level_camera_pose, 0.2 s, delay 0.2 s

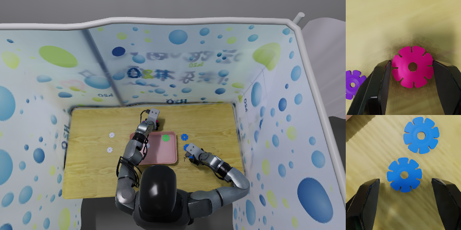R 132 1100 183, -32 91 26, 64 0 77, 50. L -84 1114 376, 18 87 45, 94 -2 -33, 39. Camera 1134, 2 93 36, 100 -2 0
R533775296468591526564500577050 L479778344518587545594498467039

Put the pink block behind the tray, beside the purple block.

R533775296468591526564501577050 L478780345516587546594501466052
